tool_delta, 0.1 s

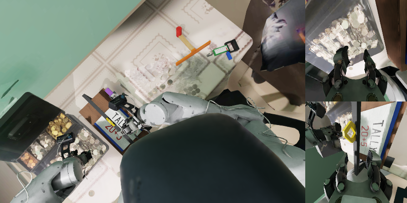R -117 866 22, -62 74 -27, 52 64 56, 56. L -306 968 -84, -7 98 20, 95 0 32, 42. Camera 1054, 0 99 16, 100 0 0

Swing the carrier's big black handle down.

R498499527500500500496 L500500500500500500499
